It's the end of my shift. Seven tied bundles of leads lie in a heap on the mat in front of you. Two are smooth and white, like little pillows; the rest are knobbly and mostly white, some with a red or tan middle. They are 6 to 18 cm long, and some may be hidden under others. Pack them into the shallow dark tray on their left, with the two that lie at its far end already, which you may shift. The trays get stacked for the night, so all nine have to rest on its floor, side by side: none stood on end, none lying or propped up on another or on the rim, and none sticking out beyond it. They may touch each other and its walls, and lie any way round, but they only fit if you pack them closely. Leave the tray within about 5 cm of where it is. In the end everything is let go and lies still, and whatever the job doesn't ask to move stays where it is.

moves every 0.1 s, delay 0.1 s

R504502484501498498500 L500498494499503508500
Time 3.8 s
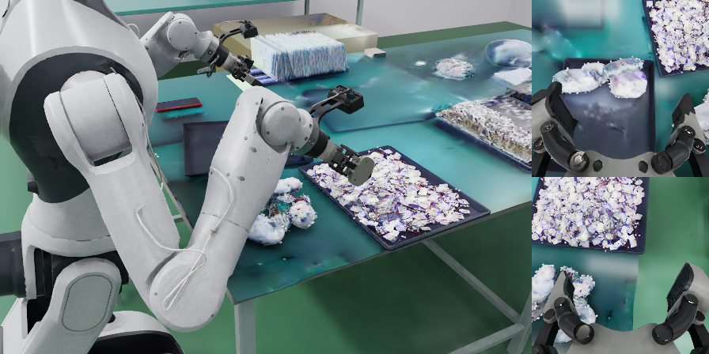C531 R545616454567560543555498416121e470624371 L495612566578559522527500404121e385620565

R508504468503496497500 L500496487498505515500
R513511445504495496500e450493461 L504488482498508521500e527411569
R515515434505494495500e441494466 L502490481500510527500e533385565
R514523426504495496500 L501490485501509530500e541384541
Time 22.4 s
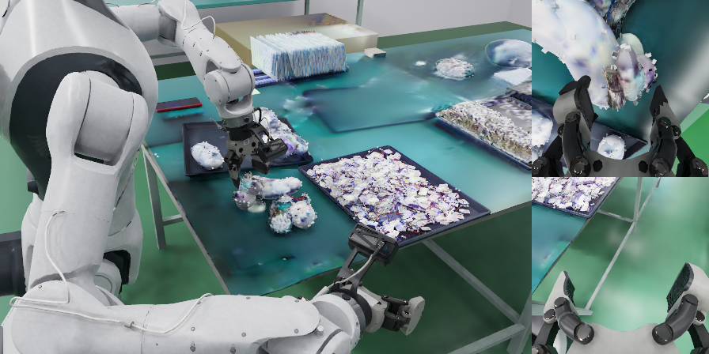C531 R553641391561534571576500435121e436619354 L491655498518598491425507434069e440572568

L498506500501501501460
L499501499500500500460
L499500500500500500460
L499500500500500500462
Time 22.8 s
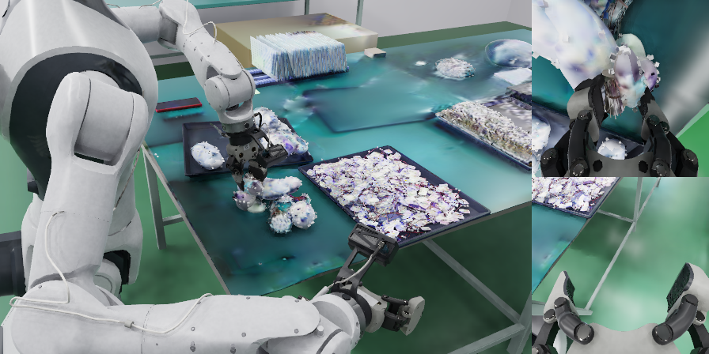C531 R553641391561534571576500435121e436619354 L491657498517598492424508435039e440573568

L500500501500500500462
L500500501500500500462
L499486500
L499473500
L502466499
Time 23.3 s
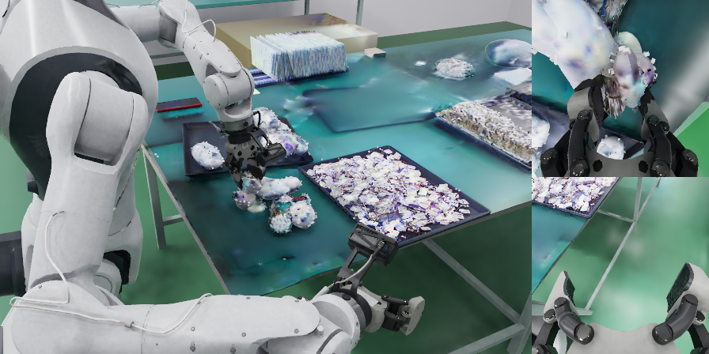C531 R553641391561534571576500435121e436619354 L490655498516598492424507435039e440572568

L502469500
L502481500
L502493500
hold
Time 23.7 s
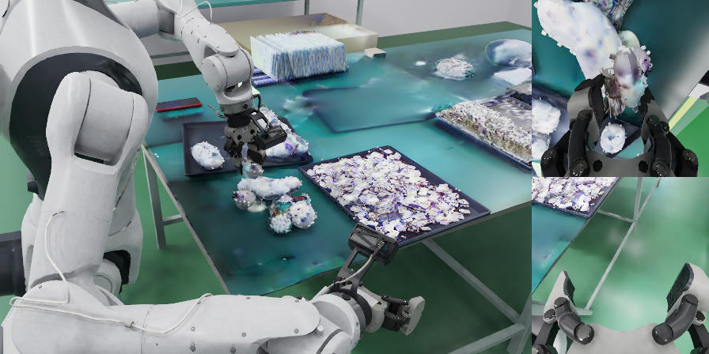C531 R553641391561534571576500435121e436619354 L490645498517598491424508435039e438567570

hold
L495500518499496500490
L490501536498492500490
L484503556497487500490
L479505565497485500490
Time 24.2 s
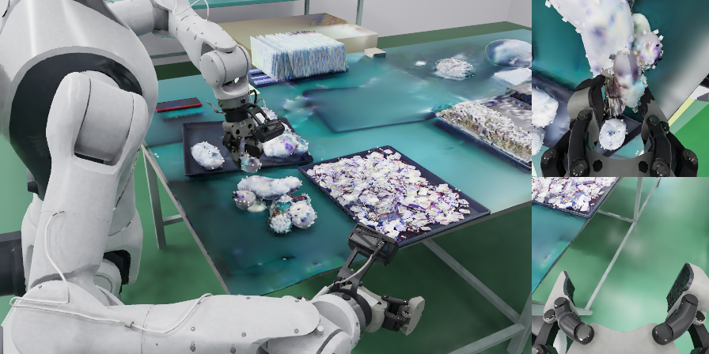C531 R553641391561534571576500435121e436619354 L488645508518598491429506429039e430567575

L477505570497483500490
L477505569496483500490
L477505570496485500490
L477505570497486500490
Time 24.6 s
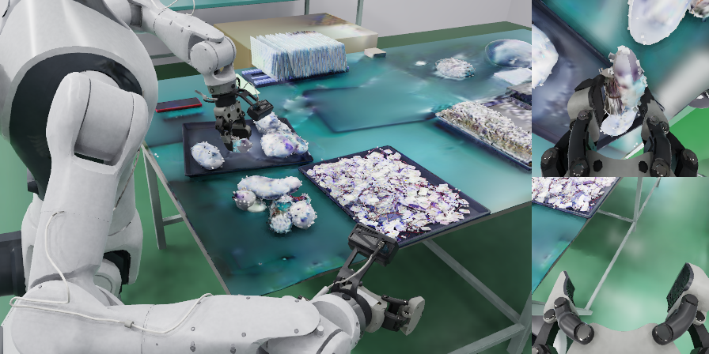C531 R553641391561534571576500435121e436619354 L480647532520597490445503417039e409567587

L477505571498486499490e440504504
L478505571498486499490e445504500
L479506567497486499490
L481506564497487499490
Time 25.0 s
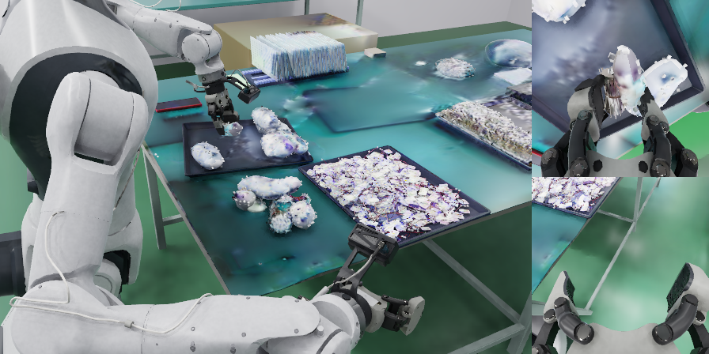C531 R553641391561534571576500435121e436619354 L471649560523597490460500408039e384568589

L486519543499491500490
L492532525500495500490
L495534507
L497529502
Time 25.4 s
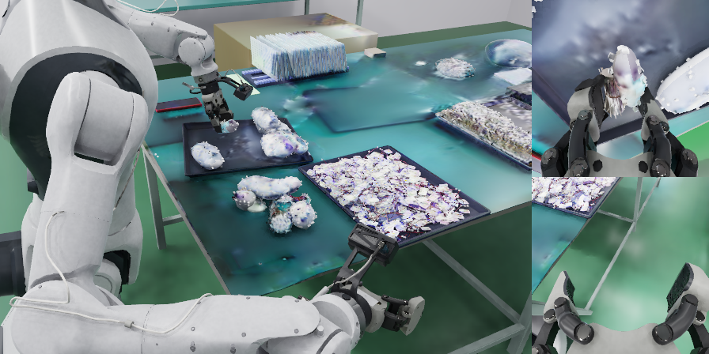C531 R553641391561534571576500435121e436619354 L466655578526596491472499404038e376568588

L499523498
L499520499
L500511500500500500518
L500505500500500500518
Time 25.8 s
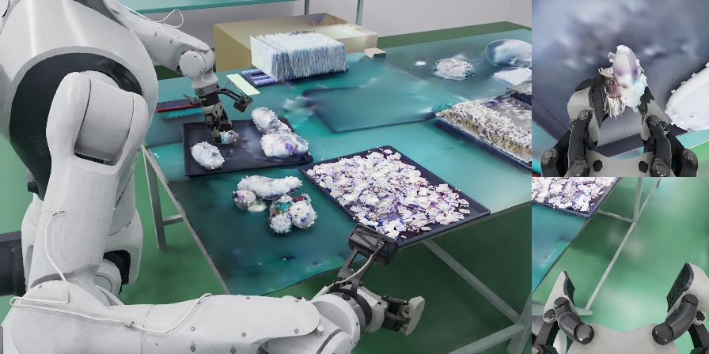C531 R553641391561534571576500435121e436619354 L465665578525596491473498404039e379570589

L500501500500500500516
hold
hold
hold
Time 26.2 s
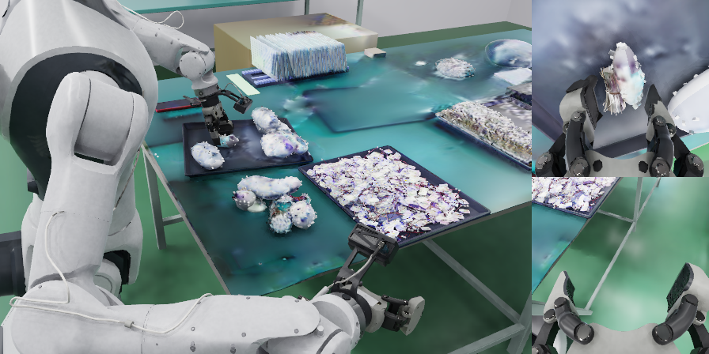C531 R553641391561534571576500435121e436619354 L465666579525596491473498404055e379570589

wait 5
L500484500
L500467500
L508460489500496499500
L512463477500492499500
L517475452500487500507
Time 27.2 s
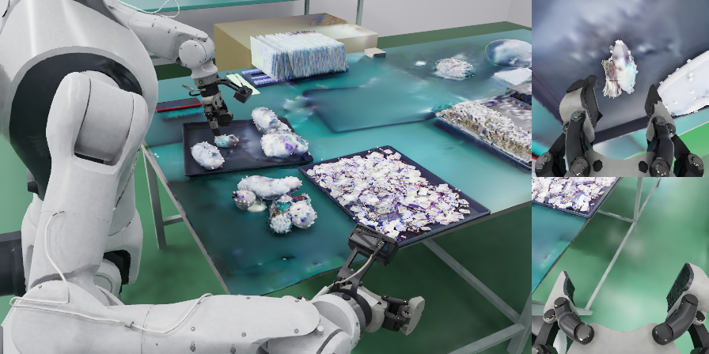C531 R553641391561534571576500435121e436619354 L466655576524597492478498403056e378568588

L522484437501483501507
L522490426500484502510
L522490427500483501506
L520490426500482501509e563521491
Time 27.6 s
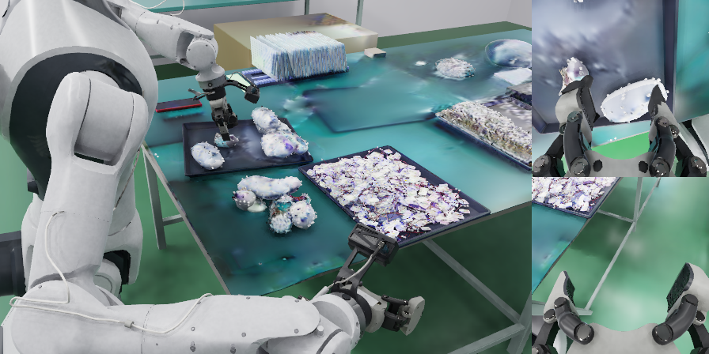C531 R553641391561534571576500435121e436619354 L474650553523597501506500400065e392570589

L519491427495487502506e559526486
L511496454494496502500
L504499486
hold
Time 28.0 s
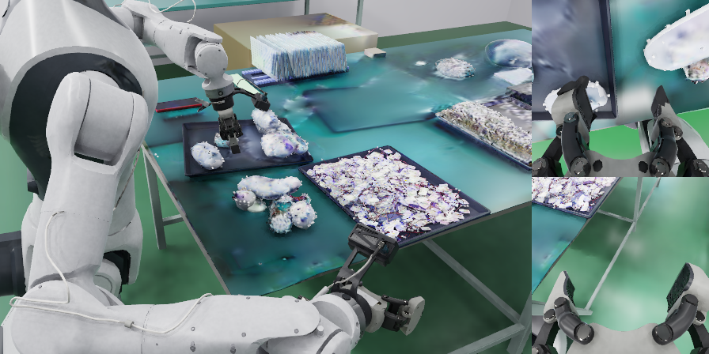C531 R553641391561534571576500435121e436619354 L479647531521598500521496402072e410576585

hold
hold
L504498489497499500513
L503498487501496499513
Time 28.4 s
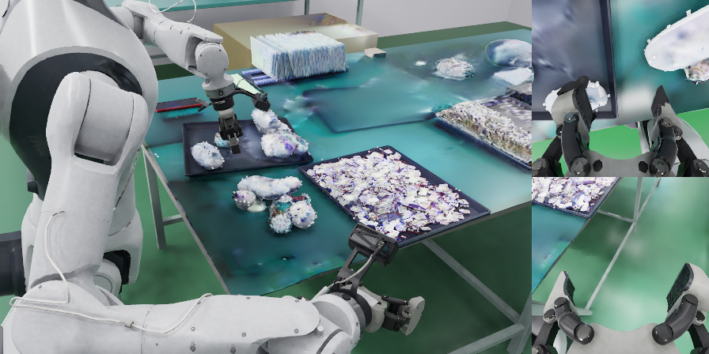C531 R553641391561534571576500435121e436619354 L479647531520598500521496402072e410576585

L504497480504492498508e548397476
L506494478508487498500e559391460
L507493473509483498500e563402445
L506495485510483498500e550422449
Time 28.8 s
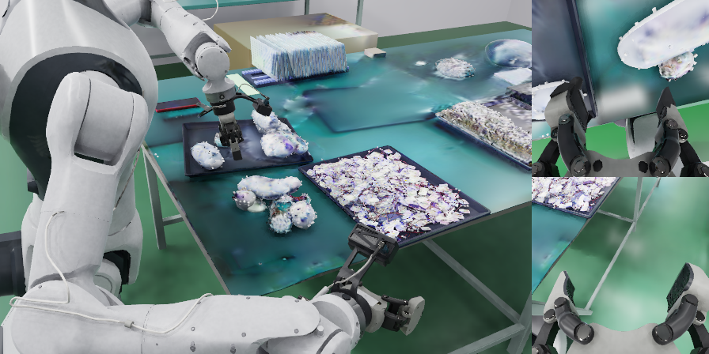C531 R553641391561534571576500435121e436619354 L481646518521598495524490403084e422559580

L508495484511481498500e548438445
L509494479511480498500e545456445
L508494481509485498500e534469453
L507495478507489498500e528477456
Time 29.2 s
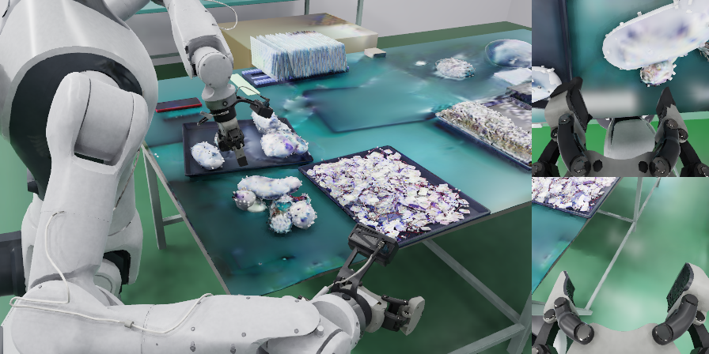C531 R553641391561534571576500435121e436619354 L483645510522597506542496409084e436542566

L507496478504493498500
L506497481502494498500
L505496483501495498500e509481468
L504497489e504477471
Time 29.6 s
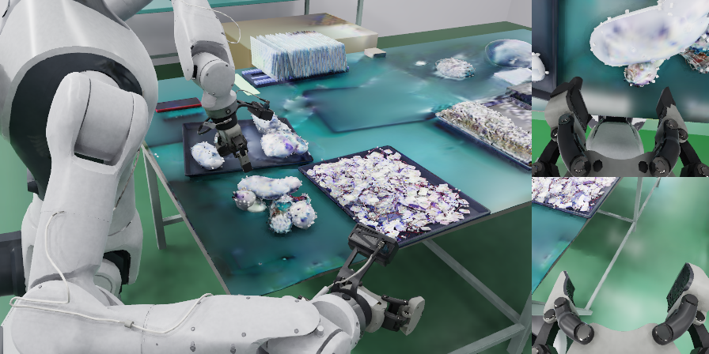C531 R553641391561534571576500435121e436619354 L484644502522597513553500415084e444536552

L504497495501498499500
L503498494501497499500
L503498493e501485476
L503498492500498499500e500482474
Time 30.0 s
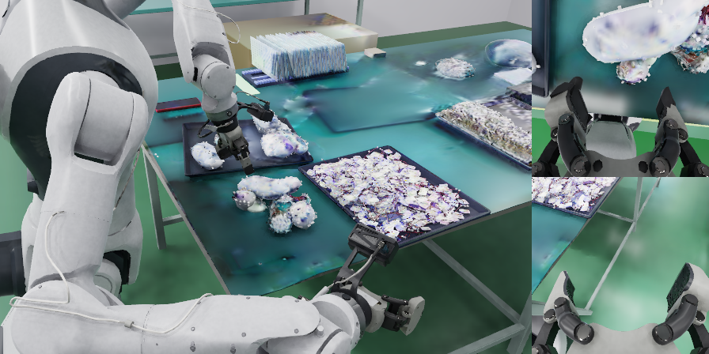C531 R553641391561534571576500435121e436619354 L485643498522596515556500417084e446531544

L504497497502498499500
L504498496501498499500
L503498494500498499500
L502498495e498489482
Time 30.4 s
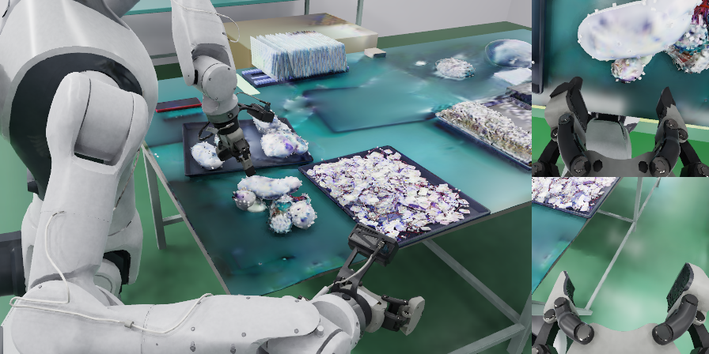C531 R553641391561534571576500435121e436619354 L486643496522596516558500419084e446527536

L502499497e497490484
L502498503
L501499501
hold
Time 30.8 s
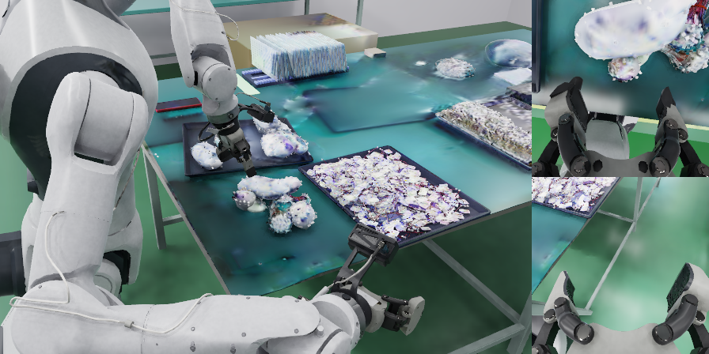C531 R553641391561534571576500435121e436619354 L486643495523596516559500419084e445524533

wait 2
L500511499498497503500
L500522498496494506500
L499531498495494507500
L499532498496496505500
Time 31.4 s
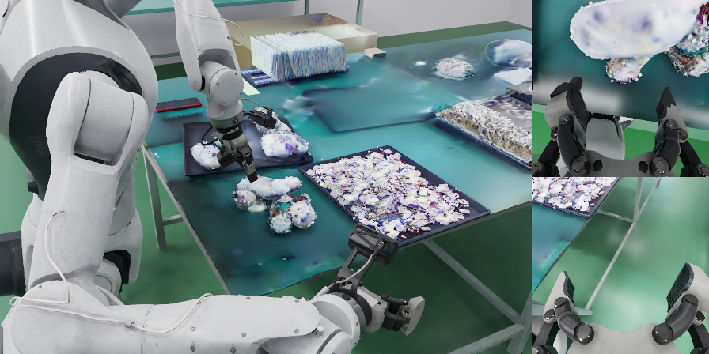C531 R553641391561534571576500435121e436619354 L487648494517598514563500422084e448528533

L498534499498498503500e514522494
L498535499e513523492
L498530501
L498524501
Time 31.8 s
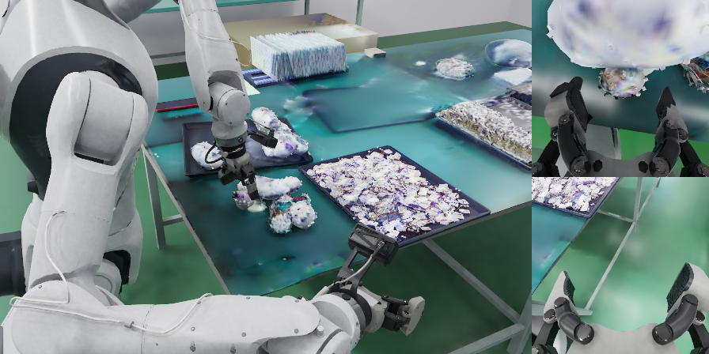C531 R553641391561534571576500435121e436619354 L487660494514598511565500424084e453537531

L499512500500500500460
L499505500500500500460
L500501500500500500460
L499501500501500500460
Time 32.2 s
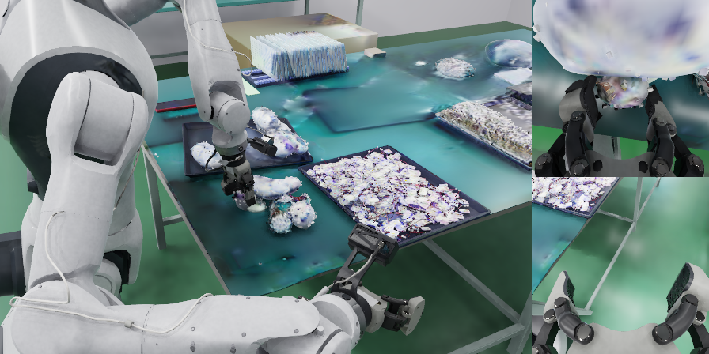C531 R553641391561534571576500435121e436619354 L487665494514598511565499424056e455540531

L499501500500500500460
L499501500500500500460
L493496497
L487492494
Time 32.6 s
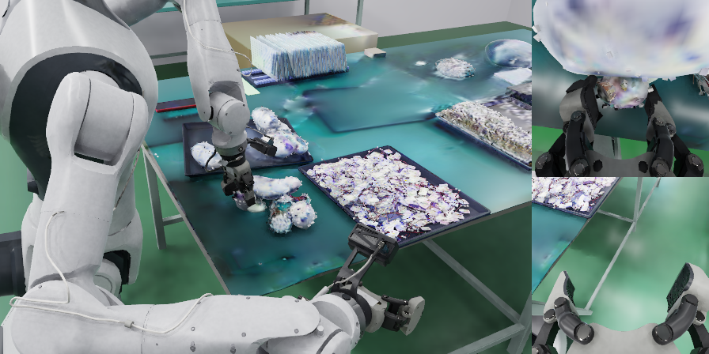C531 R553641391561534571576500435121e436619354 L486665494514598512565500424055e454540531

L489477495e492486508
L498464498e487478511
L503457499
L502455499
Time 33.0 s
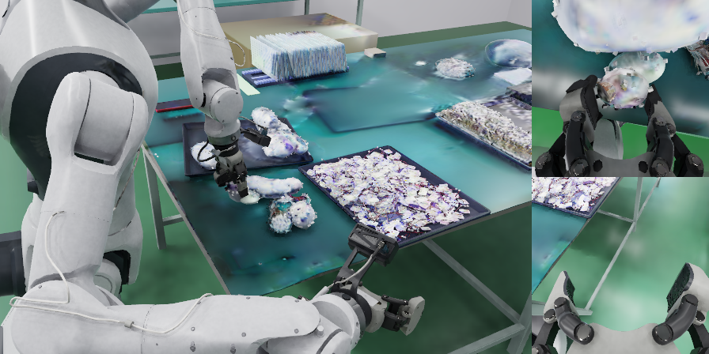C531 R553641391561534571576500435121e436619354 L482655493513598512565501424055e451534533

L502463499
L503472499
L501485499e491485494
L501494499e495490492
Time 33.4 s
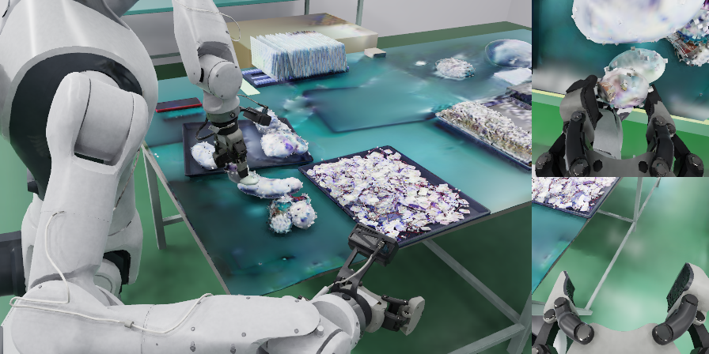C531 R553641391561534571576500435121e436619354 L483643492513598511565500424055e446526535

hold
hold
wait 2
L500499517500504500490
L500499534500508500490
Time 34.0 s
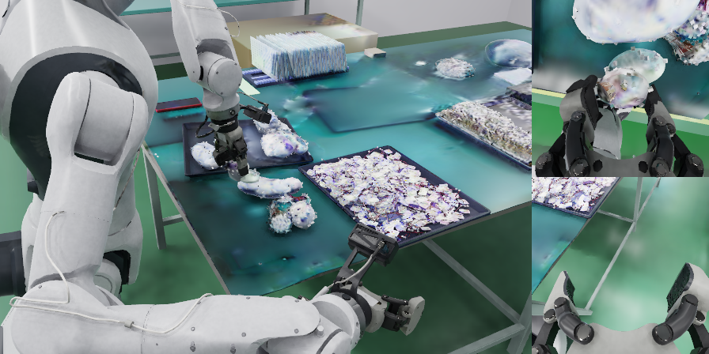C531 R553641391561534571576500435121e436619354 L483642493514598511564500423055e444524535

L500498555500510501490
L499499564500512501490e472493540
L499499570500512500490e468490535
L499497571501513500490
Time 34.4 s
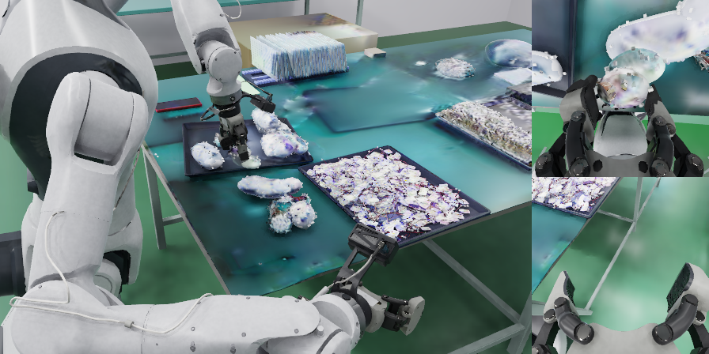C531 R553641391561534571576500435121e436619354 L484641514516598508549499413055e436523550

L500497571500512500490
L500497571500511500490
L501497573501510500490
L501497573501509500490e472508528
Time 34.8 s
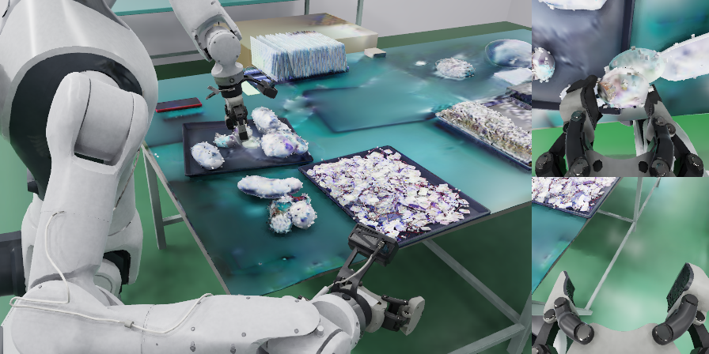C531 R553641391561534571576500435121e436619354 L484640541517599504530499405055e424521561

L501497573501509500490e473513529
L501498571500509499490
L500501566500509500490
L499502564500509500490
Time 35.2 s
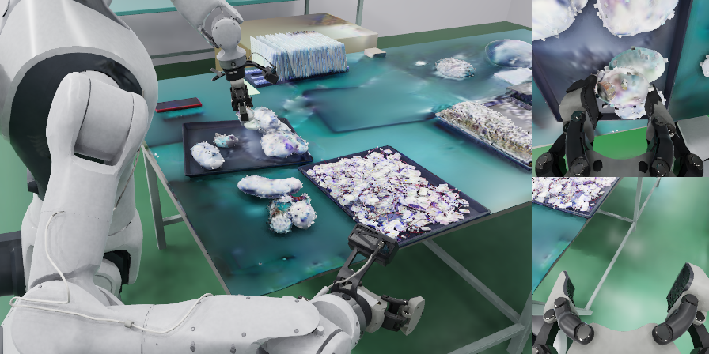C531 R553641391561534571576500435121e436619354 L484639569517598502514499401055e415524570

L499516545500505500490e497522517
L499530528501501500490e504526515
L498540508
L500541501
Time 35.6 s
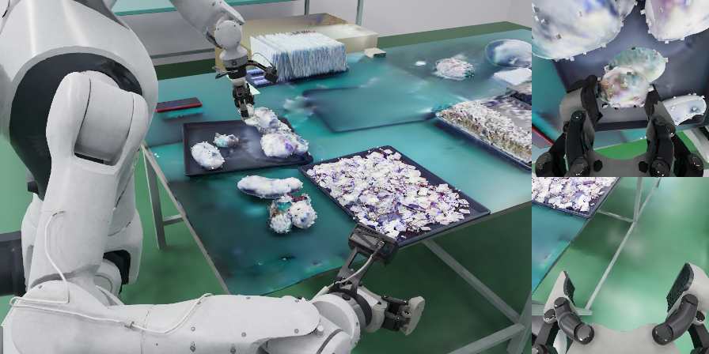C531 R553641391561534571576500435121e436619354 L484646585518598501507500400055e415532575

L499535499
L499527500
L500520501e504516505
L500518500e503515505
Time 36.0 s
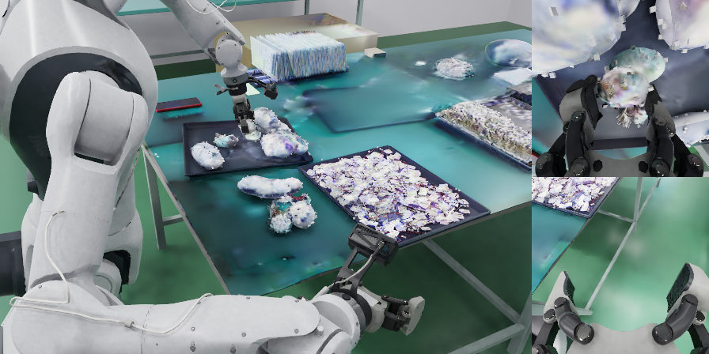C531 R553641391561534571576500435121e436619354 L484659585518598501506500400055e420539576

L500511500499500500518
L500504500500500500518
L501500501500500499516
hold
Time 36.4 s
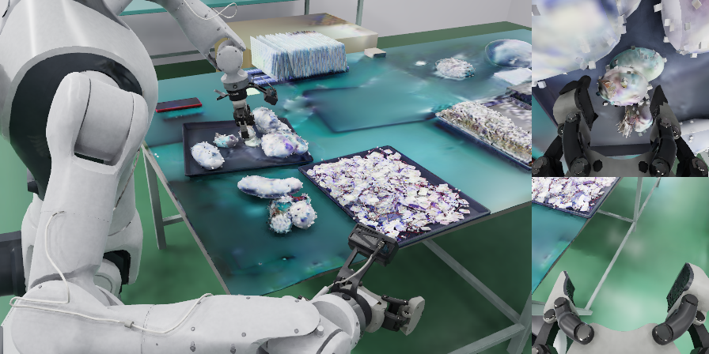C531 R553641391561534571576500435121e436619354 L484662585517598501506500400070e420542577

hold
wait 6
L500484500
L500469500
L503457494500501499500
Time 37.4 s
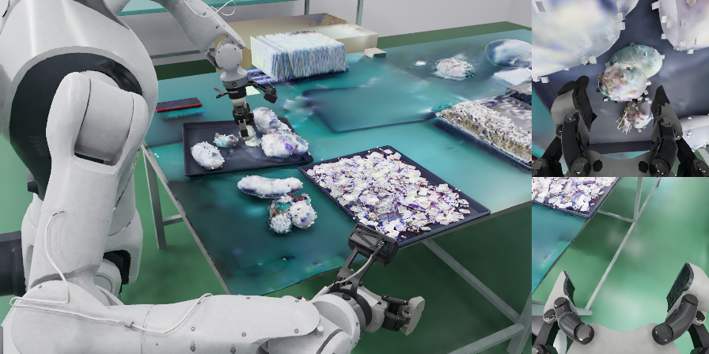C531 R553641391561534571576500435121e436619354 L484659585518598501506499400072e418540577

L503455486500503499500
L507470463499511496500e483488500
L511486445498518494500e491498502
L511495431496521494507
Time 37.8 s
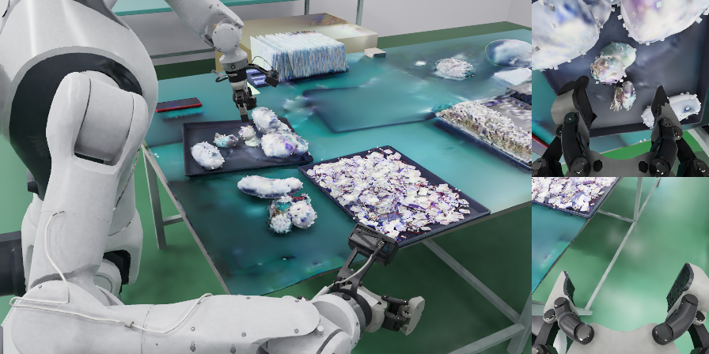C531 R553641391561534571576500435121e436619354 L486645579520598499499500400072e412533577

L512496428497521494507
L510498427497521494507
L510499428497521494500e516508497
L510500428496522495505e519513498
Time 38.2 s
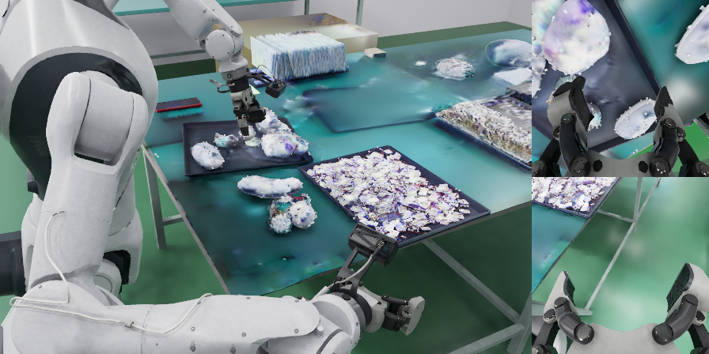C531 R553641391561534571576500435121e436619354 L492643547528595486466497406080e417532574

L510500427495522496500
L510499428495522496506
L509499429495522496500
L508500445496517497500e523515491
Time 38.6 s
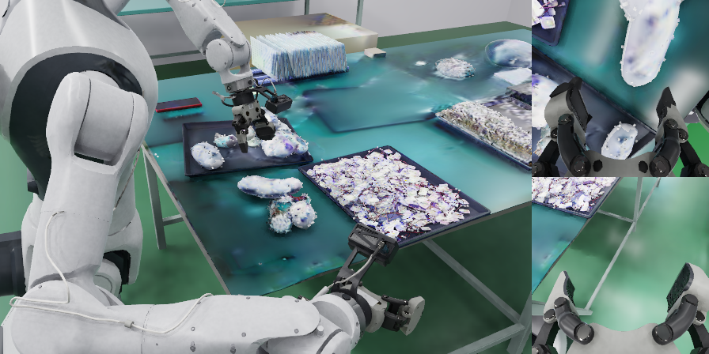C531 R553641391561534571576500435121e436619354 L496642518528591471438494422086e426536571

L506501460497512498500e517516495
L503502479498505499500
L500501492
hold
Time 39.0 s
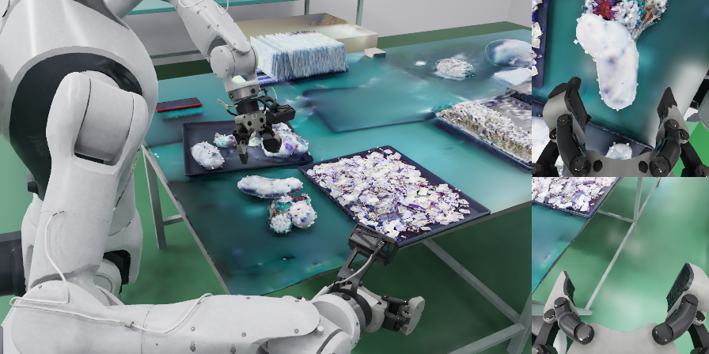C531 R553641391561534571576500435121e436619354 L498642504526589463427493432087e432540568

hold
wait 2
L499512500
L499524500501500499500
L497532500
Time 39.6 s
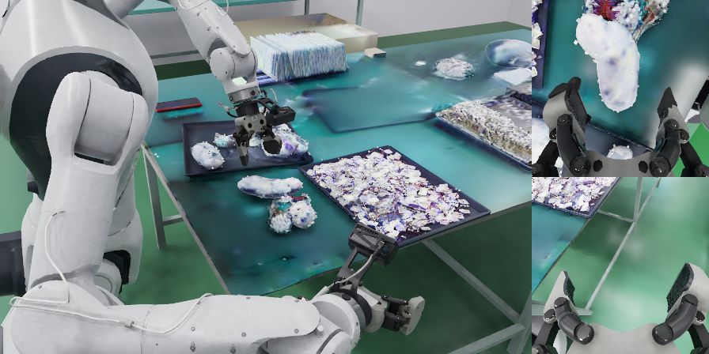C531 R553641391561534571576500435121e436619354 L498645504527589464427494432087e433541568

L496532499
L497532499
L497532499e509525501
L498527499e506523502
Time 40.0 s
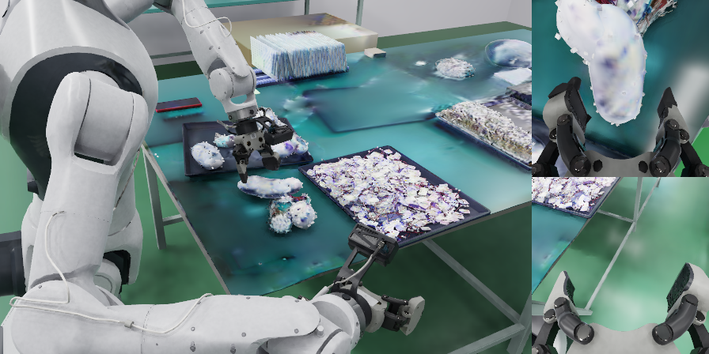C531 R553641391561534571576500435121e436619354 L498655503528589464427495432087e437547567

L498521498
L500511499500500500460
L499504499501500500460
L500501501501500500460
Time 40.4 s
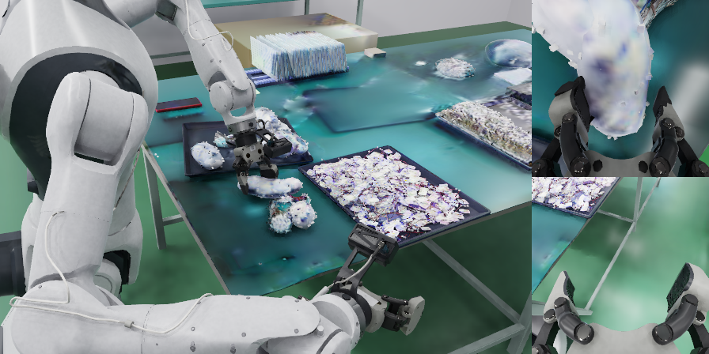C531 R553641391561534571576500435121e436619354 L497664503527589464427495432067e439554567

L499500500500501500460
L499500500500501500460
L500500500500500500460
L500500500500500500460
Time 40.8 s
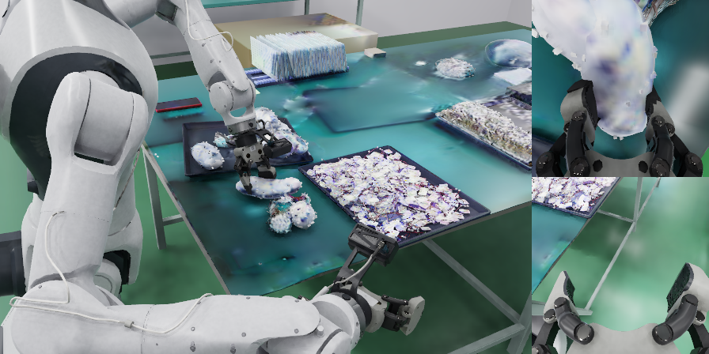C531 R553641391561534571576500435121e436619354 L497664503527589465427495432053e439554567

L500488500
L500476501
L503463501
L503457501
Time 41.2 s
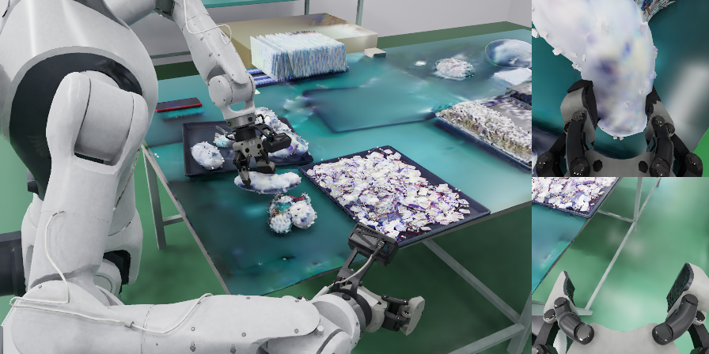C531 R553641391561534571576500435121e436619354 L496658503526590465427495432053e437550568

L504462500e484488509
L504470500e487494509
L502484499
L501494499
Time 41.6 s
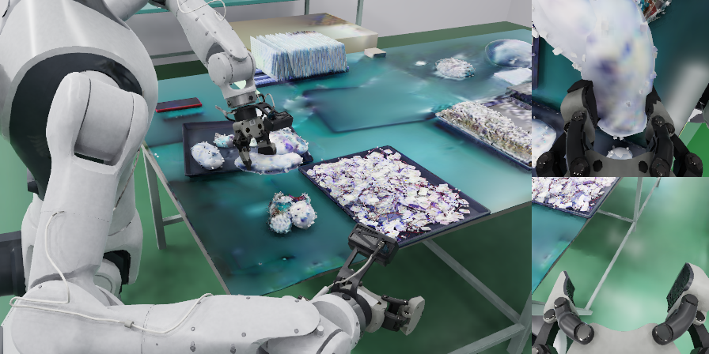C531 R553641391561534571576500435121e436619354 L497646504527590465427495432053e432545571

hold
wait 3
L494500516501496502490
L487500533502492503490
L479500552503488505490
